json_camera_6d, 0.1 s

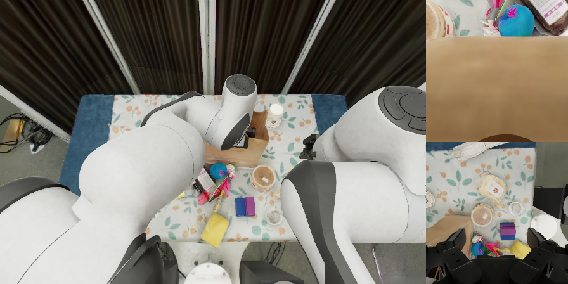R 225 80 551, 3 36 93, 1 93 -36, 85. L 71 -8 826, 2 38 93, -99 -14 8, 85. Camera 872, -2 -38 -92
{"right": {"position": [0.225, 0.080, 0.551], "rotation": [0.999, -0.017, -0.029, 0.006, 0.934, -0.358], "gripper": 0.085}, "left": {"position": [0.071, -0.008, 0.826], "rotation": [-0.165, 0.915, -0.368, -0.986, -0.144, 0.082], "gripper": 0.085}}

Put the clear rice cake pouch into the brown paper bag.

{"right": {"position": [0.232, 0.084, 0.570], "rotation": [0.996, -0.061, 0.061, 0.080, 0.917, -0.391], "gripper": 0.085}, "left": {"position": [0.071, -0.022, 0.794], "rotation": [-0.164, 0.915, -0.369, -0.986, -0.145, 0.079], "gripper": 0.085}}
